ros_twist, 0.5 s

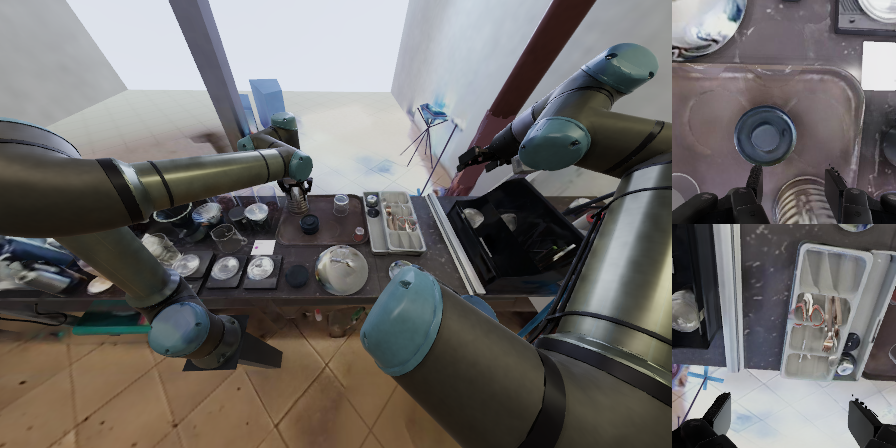R 377 -443 422, 47 0 -88, -2 100 -1, 88. L 496 135 205, 0 0 -100, 0 100 0, 51. Camera -115 -1 755, 64 -3 -77, -3 -100 2

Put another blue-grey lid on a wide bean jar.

right_twist: {linear: {x: 0.000, y: 0.000, z: 0.000}, angular: {x: 0.00, y: 0.00, z: 0.00}}
right_gripper: {position: 0.088}
left_twist: {linear: {x: -0.010, y: -0.050, z: -0.119}, angular: {x: 0.00, y: 0.00, z: 0.00}}
left_gripper: {position: 0.051}
